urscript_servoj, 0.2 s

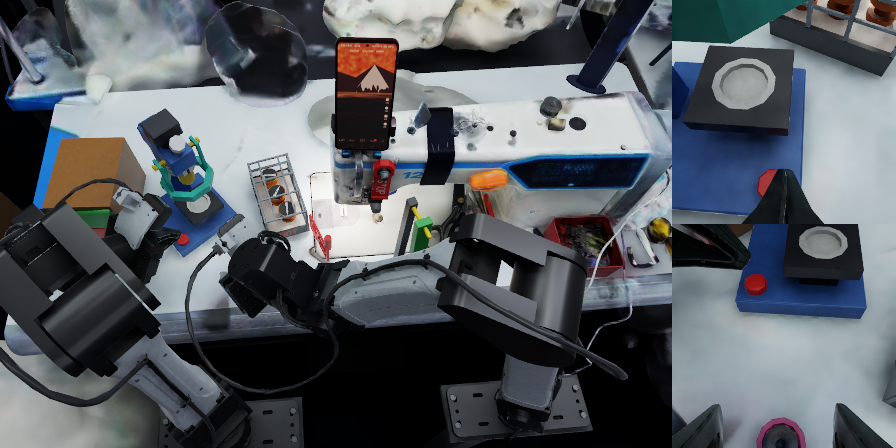R joints 66 105 51 14 17 15, 235 191 74, 57 56 -61, 68 -73 -2, 54. L joints 42 103 53 -41 54 90, 301 301 66, 54 -60 -59, -74 -68 0, 0. Camera -105 65 826, 47 -4 -88, -8 -100 0
servoj([1.1444, 1.8303, 0.8957, 0.2472, 0.2920, 0.2639]) # right
rq_move(114) # right
servoj([0.7385, 1.7926, 0.9337, -0.7108, 0.9418, 1.5685]) # left
rq_move(255) # left

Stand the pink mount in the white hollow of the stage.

servoj([1.1802, 1.8725, 0.6814, 0.8774, 0.3776, 0.1704]) # right
rq_move(112) # right
servoj([0.7293, 1.8276, 0.9303, -0.6402, 0.9549, 1.5411]) # left
